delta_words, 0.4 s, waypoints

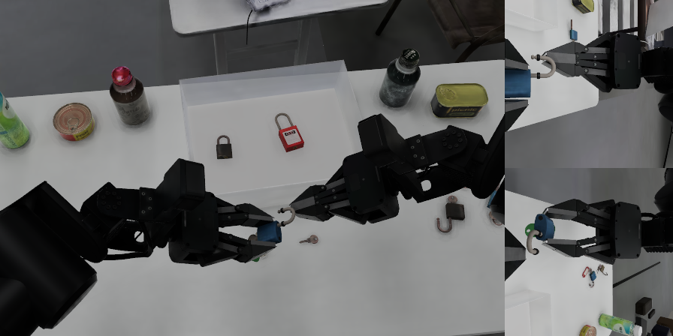R 71 633 285, -84 54 -7, -8 0 100, 0. L 12 635 247, 90 43 7, 8 0 -100, 30. Camera 870, 0 88 48, 100 0 0

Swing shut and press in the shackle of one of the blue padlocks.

R left 31 up 25 near 6 tipnear 1 L close 12
